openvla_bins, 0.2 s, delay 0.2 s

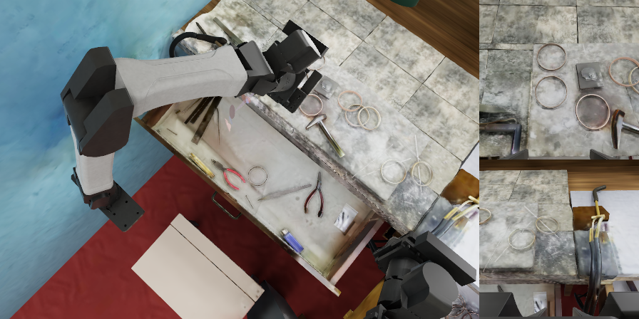R 338 187 657, 55 -45 70, 74 65 -16, 31. L 103 -160 740, 41 -22 88, 74 65 -18, 74. Camera 755, -1 -24 -97

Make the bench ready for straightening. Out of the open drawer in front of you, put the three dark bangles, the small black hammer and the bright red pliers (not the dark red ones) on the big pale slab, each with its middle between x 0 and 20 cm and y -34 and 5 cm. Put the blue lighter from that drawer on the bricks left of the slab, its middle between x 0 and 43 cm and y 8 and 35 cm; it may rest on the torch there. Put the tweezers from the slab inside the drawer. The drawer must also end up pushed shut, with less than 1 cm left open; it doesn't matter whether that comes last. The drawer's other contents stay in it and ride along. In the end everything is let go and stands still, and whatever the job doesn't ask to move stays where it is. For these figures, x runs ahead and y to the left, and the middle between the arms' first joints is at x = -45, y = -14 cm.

128 128 128 128 128 128 106 120 148 138 130 130 128 254
